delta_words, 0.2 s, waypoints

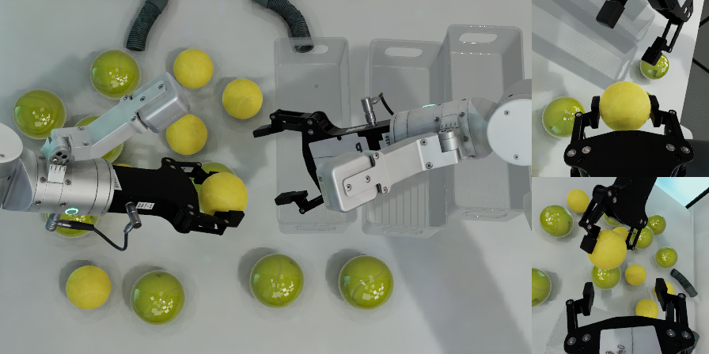R 8 679 216, -86 51 0, -29 -49 82, 70. L -58 711 187, 79 61 8, 39 -40 -83, 54. Camera 867, -1 96 28, 100 1 0

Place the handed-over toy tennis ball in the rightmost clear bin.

R left 1 tipaway 0 L right 22 up 12 away 23 tipnear 3 cw 3 tipright 6 close 15
